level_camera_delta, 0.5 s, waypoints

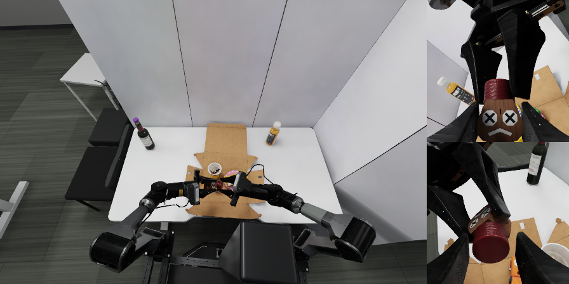R 25 771 284, -89 34 29, 31 0 95, 40. L -10 770 284, 93 28 22, -1 65 -76, 35. Camera 1022, -1 84 55, 100 1 0

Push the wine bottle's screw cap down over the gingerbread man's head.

R499503497499498500520 L500501500499500500498
